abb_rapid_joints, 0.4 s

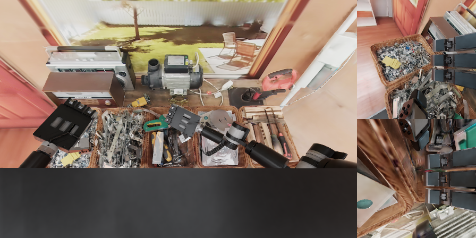R joints 113 -75 -128 -49 -25 -25 7, 437 -21 29, 39 -27 -88, -88 -41 -26, 17, tips -111 -69 128, -92 -89 120, -68 -108 122, -47 -128 116. L joints -71 -33 -13 135 -94 88 -68, 281 348 255, -5 38 -92, 94 34 9, 41, tips -112 65 131, -107 111 130, -84 131 131, -61 150 124. Torso joints 109. Base. Head 0 63. Camera 42 0 864, 45 -1 -89, 0 -100 1
T_ROB_R: MoveAbsJ [112.8,-75.3,-127.7,-48.8,-24.6,-25.5,7.3], vmax, fine, tool0;
T_ROB_R: g_MoveTo 16.7;
T_ROB_R: Set_thumb [-110.6,-69.1,127.8];
T_ROB_R: Set_index [-91.5,-89.2,119.9];
T_ROB_R: Set_middle [-68.3,-108.1,122.0];
T_ROB_R: Set_ring [-46.8,-127.8,115.9];
T_ROB_L: MoveAbsJ [-71.4,-32.6,-12.5,135.1,-94.4,87.8,-68.1], vmax, fine, tool0;
T_ROB_L: g_MoveTo 41.1;
T_ROB_L: Set_thumb [-111.7,65.2,131.2];
T_ROB_L: Set_index [-107.1,110.7,130.5];
T_ROB_L: Set_middle [-84.1,131.0,131.1];
T_ROB_L: Set_ring [-61.2,150.1,124.0];
Set_torso [108.8];
Set_base [0.0,0.0,0.0];
Set_head [0.0,63.0];

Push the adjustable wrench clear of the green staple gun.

T_ROB_R: MoveAbsJ [113.0,-76.5,-126.9,-45.5,-24.4,-27.8,5.8], vmax, fine, tool0;
T_ROB_R: g_MoveTo 15.8;
T_ROB_R: Set_thumb [-110.5,-69.1,127.8];
T_ROB_R: Set_index [-91.6,-89.4,120.6];
T_ROB_R: Set_middle [-68.4,-108.2,122.0];
T_ROB_R: Set_ring [-47.3,-128.5,116.3];
T_ROB_L: g_MoveTo 40.3;
T_ROB_L: Set_thumb [-112.2,65.5,130.9];
T_ROB_L: Set_index [-106.8,110.4,130.4];
T_ROB_L: Set_middle [-84.0,130.9,131.1];
T_ROB_L: Set_ring [-60.9,149.8,124.0];
